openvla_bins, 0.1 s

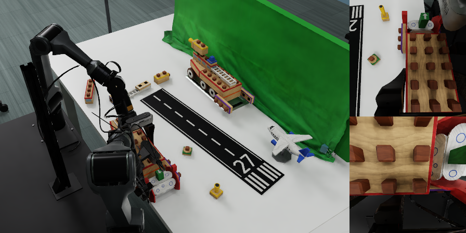R -119 216 1172, 10 69 72, 55 56 -62, 98. L -123 106 1248, 29 93 23, -84 36 -40, 95. Camera 994, 0 -74 -67

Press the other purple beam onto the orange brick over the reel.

128 128 128 128 128 128 250 128 128 128 128 128 128 139
